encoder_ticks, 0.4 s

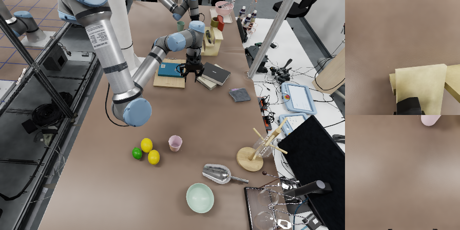R joints 53 -66 120 -119 118 131, 474 -360 248, 1 -14 -99, -100 -6 0, 55. L joints -54 -101 -81 -148 -125 -154, 554 437 67, 21 -33 -92, 98 4 21, 32. Camera 388 -1142 997, -1 57 -82, 100 6 3
2646,1296,3409,699,3389,3536,55,1437,897,1122,365,628,296,32

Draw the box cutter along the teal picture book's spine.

2646,1296,3409,699,3389,3536,55,1432,897,1117,373,618,299,0
